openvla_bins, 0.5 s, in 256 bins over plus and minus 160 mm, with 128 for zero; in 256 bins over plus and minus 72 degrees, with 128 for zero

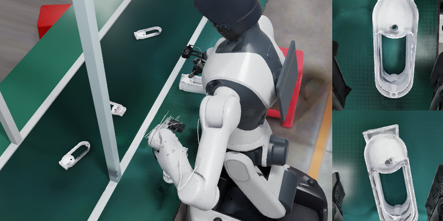R 138 -206 2154, -53 35 77, 38 -72 58, 89. L 36 184 1834, 19 25 95, 90 35 -27, 88. Camera 1670, 0 -63 -78

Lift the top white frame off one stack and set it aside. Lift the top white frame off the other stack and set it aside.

130 130 128 128 129 128 186 135 128 132 127 130 130 187
